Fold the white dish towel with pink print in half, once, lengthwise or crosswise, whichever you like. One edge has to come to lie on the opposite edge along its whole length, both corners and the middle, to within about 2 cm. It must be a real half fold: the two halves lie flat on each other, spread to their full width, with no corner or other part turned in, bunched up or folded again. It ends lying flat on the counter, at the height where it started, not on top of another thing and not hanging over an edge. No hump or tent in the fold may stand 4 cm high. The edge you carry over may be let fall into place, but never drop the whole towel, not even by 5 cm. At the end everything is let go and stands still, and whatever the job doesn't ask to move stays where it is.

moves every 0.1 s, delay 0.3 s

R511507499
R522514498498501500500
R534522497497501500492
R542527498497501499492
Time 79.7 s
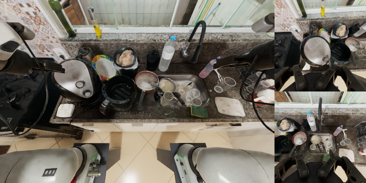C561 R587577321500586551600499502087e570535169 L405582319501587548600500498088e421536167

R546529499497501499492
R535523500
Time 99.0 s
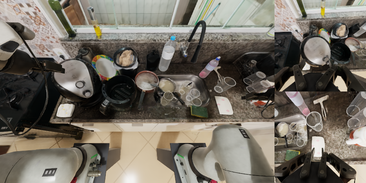C561 R673644315489595528598514488030e601511243 L405582319501587548600500498088e421536167

hold
hold
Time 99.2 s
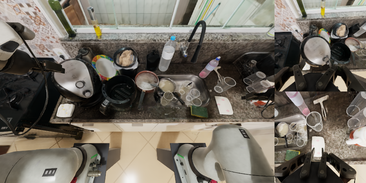C561 R673644315489595528598514488030e601511243 L405582319501587548600500498088e421536167

hold
hold
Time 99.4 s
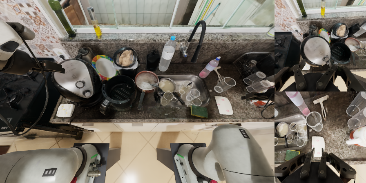C561 R673644315489595528598514488030e601511243 L405582319501587548600500498088e421536167

done
